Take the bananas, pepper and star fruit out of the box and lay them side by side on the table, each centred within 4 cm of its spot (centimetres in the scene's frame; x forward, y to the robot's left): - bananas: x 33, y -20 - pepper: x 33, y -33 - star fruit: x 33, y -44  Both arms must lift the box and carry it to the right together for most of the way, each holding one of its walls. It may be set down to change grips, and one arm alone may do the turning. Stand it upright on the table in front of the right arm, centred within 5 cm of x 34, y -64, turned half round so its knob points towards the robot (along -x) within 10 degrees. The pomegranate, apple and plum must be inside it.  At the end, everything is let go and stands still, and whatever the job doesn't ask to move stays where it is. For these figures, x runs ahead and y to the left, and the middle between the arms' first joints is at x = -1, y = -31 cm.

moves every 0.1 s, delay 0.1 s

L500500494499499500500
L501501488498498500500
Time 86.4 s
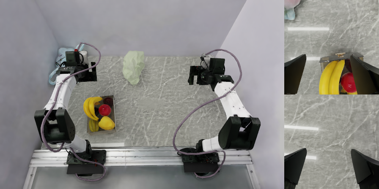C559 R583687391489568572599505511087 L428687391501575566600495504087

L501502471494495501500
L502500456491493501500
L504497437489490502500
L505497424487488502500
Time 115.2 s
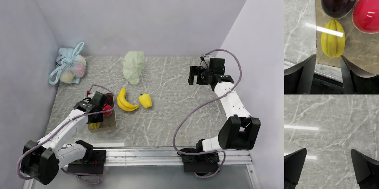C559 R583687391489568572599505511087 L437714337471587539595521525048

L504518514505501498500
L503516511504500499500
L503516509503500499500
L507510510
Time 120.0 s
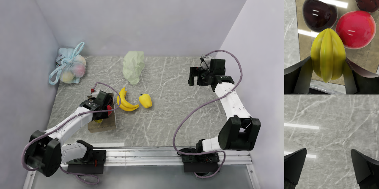C559 R583688389486568572599505514087 L444715346475585547596514525053

R494502466498481498500 L544476502495506505490
R493505460497478498500 L558497507494507506490
R491507455496475498500 L565505512495507505490
R490508451496472498500 L570502518499507503490
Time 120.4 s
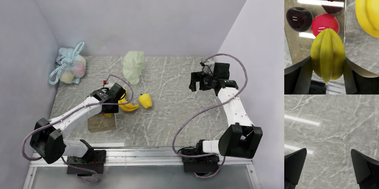C559 R583687381477569569596504528087 L461706349479586547598516513053

R488508448496470498500 L573499523501507502490
R487510447496469498500 L574499524502508502490
R486510446495470498500 L573501524502509502490
R486510450495471498500 L572502523502509503490
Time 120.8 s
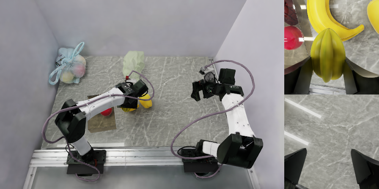C559 R582688368465571561587501549087 L486705358485586549599516502053

R486509453495473499500 L572502523501510504490
R487509457496476500500 L572501522501511504490
R488508460496479501500 L571502522501512505490
R488507465496482501500 L565509518500512506490
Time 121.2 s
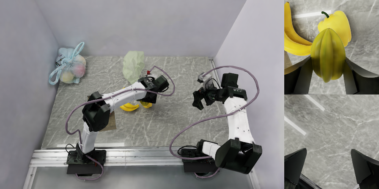C559 R581690358456574551575499567087 L513705368493584553599513492053

R488506470497485502500 L561515516499512507490
R489505476497488503500 L544533510497511508490
R491504480497491503500 L529547504495509509490
R492503485497493504500 L512557498493507510490
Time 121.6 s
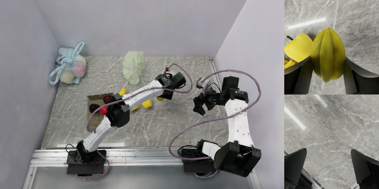C559 R580691352452575545566498575087 L535709376499583556598513482053

R492502488497495504500 L509557497494506507490
R492502490497496504500 L507547496495505504490
R492502491497497504500 L508538496497504501490
R492501491497497504500 L506531496498503501490
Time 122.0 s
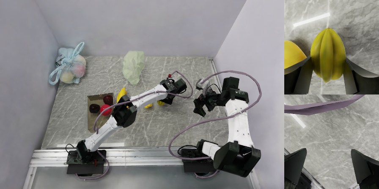C559 R580691351451576543564498577087 L538724377496585552596519477053

R493501492498498504500 L504530496498502501490
R495501494498499503500 L502525495498502502490
R497501496 L500521494497502502490
R499500498 L500516493497502502490
